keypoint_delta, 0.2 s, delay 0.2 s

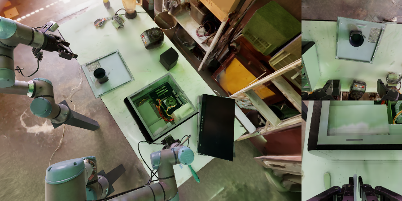R 110 1023 1, -16 97 16, 84 6 53, 12. L -426 717 496, 40 87 28, -59 1 81, 87. Camera 1158, 0 96 28, 100 0 0

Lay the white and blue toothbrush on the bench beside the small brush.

R474613460510500505490498493
